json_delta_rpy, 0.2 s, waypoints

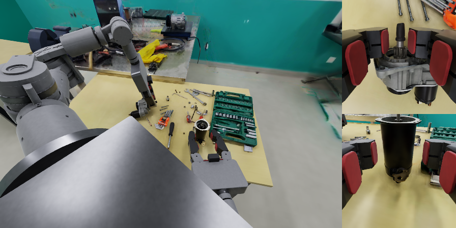R 518 229 71, 64 73 -24, 75 -66 0, 93. L 505 597 57, 20 -7 -98, -61 -79 -7, 44. Base. Head 46 48. Camera 118 44 690, 47 48 -75, 71 -70 0

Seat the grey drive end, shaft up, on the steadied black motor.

{"right": {"position": {"x": 2.4, "y": 3.6, "z": -0.3}, "grip": 0.79}, "left": {"position": {"x": -1.1, "y": 1.0, "z": -1.1}, "rotation": {"roll": 0.0, "pitch": 0.0, "yaw": -0.1}, "grip": 0.54}}
